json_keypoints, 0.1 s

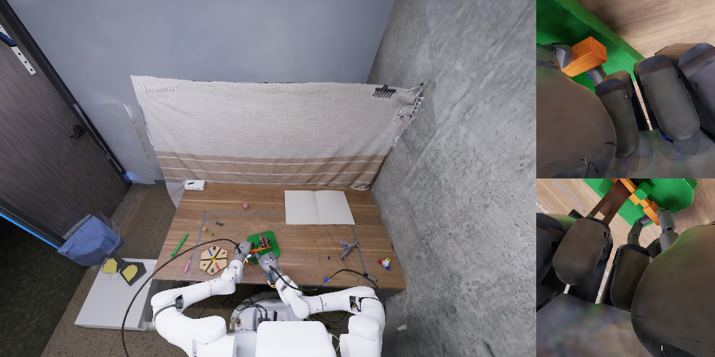R 401 79 134, 27 20 -94, -92 -22 -31, 92, tips -25 -114 238, -28 -219 239, 4 -138 136, 28 -137 128, 36 -151 114. L 519 133 34, 14 -28 -95, 95 30 5, 16, tips -51 155 218, -50 180 220, -24 140 124, -1 144 121, 16 150 113. Camera -42 73 1317, 67 -2 -74, -2 -100 1
{"right": {"points": [368.0, 55.6, 247.1, 452.3, 92.0, 151.7, 349.0, 66.9, 116.5], "thumb": [-24.9, -114.4, 238.3], "index": [-28.1, -219.3, 238.6], "middle": [3.7, -138.3, 136.0], "ring": [28.3, -136.8, 127.8], "little": [36.3, -150.9, 114.0]}, "left": {"points": [501.6, 167.1, 147.8, 535.9, 138.9, 34.9, 501.5, 127.9, 32.9], "thumb": [-50.8, 155.2, 218.2], "index": [-50.4, 180.1, 220.2], "middle": [-24.2, 140.2, 124.4], "ring": [-0.8, 144.2, 121.4], "little": [16.0, 150.4, 113.2]}}

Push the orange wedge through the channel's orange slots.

{"right": {"points": [367.9, 55.5, 247.0, 453.1, 92.1, 151.9, 348.1, 66.7, 116.1], "index": [-27.9, -218.9, 238.6], "middle": [3.6, -138.3, 135.9]}, "left": {"points": [503.6, 162.4, 148.9, 529.1, 131.4, 35.4, 510.0, 125.3, 34.5], "index": [-50.3, 180.0, 220.2]}}
